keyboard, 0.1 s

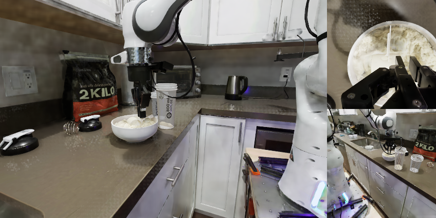R -77 151 573, 3 100 1, 45 -1 -89, 16. Camera 245, 0 23 97, 100 0 0

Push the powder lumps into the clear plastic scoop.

> d1 f5 w4 z11
